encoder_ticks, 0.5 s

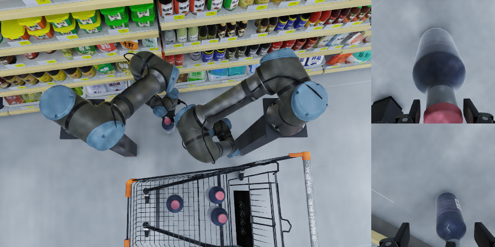R joints 23 -215 -83 37 71 -116, 83 -47 -1196, 21 24 -95, -74 67 0, 78. L joints -123 -214 -62 -15 87 -9, 172 109 -1282, -32 14 -94, -39 -92 0, 55. Camera -261 6 474, 23 -1 -97, -1 -100 1
2312,-402,1098,2466,2859,728,78,647,-389,1338,1875,3041,1940,55

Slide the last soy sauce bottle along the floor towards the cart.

2312,-402,1098,2466,2859,728,78,630,-409,1341,1969,2899,1516,30
